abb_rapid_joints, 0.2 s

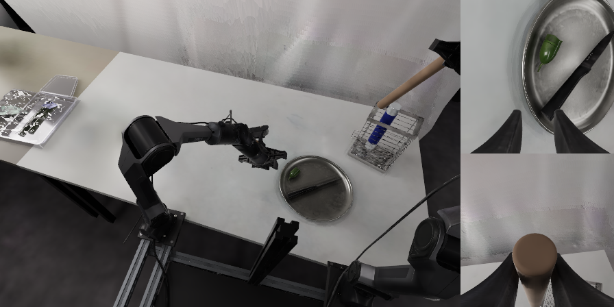R joints -4 85 -114 9 57 3, 410 -301 520, 93 4 -37, -2 -99 -16, 26. L joints -32 94 -53 -44 28 -6, 268 9 117, 21 -54 -81, 0 -83 55, 25. Camera -183 20 833, 53 16 -83, 30 -95 1
T_ROB_R: MoveAbsJ [-4.4,84.5,-114.5,9.2,57.3,3.3], vmax, fine, tool0;
T_ROB_R: g_MoveTo 25.7;
T_ROB_L: MoveAbsJ [-32.4,93.8,-52.8,-43.9,28.0,-5.5], vmax, fine, tool0;
T_ROB_L: g_MoveTo 24.9;

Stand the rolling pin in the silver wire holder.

T_ROB_R: MoveAbsJ [-8.5,86.4,-115.2,9.3,58.2,0.2], vmax, fine, tool0;
T_ROB_R: g_MoveTo 0.0;
T_ROB_L: MoveAbsJ [-34.3,97.4,-53.8,-43.5,27.3,-11.4], vmax, fine, tool0;
T_ROB_L: g_MoveTo 23.9;
